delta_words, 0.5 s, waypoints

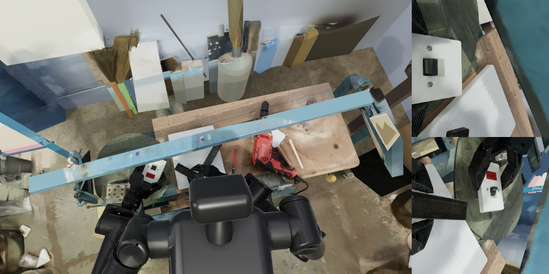R -76 1234 250, -75 59 29, 38 2 93, 39. L -243 1263 285, 27 58 77, 94 0 -34, 84. Camera 1287, -1 95 33, 100 1 0

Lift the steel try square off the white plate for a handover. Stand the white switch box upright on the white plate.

R right 98 up 28 away 7 tipaway 1 ccw 20 close 16 L up 27 tipaway 1 close 13
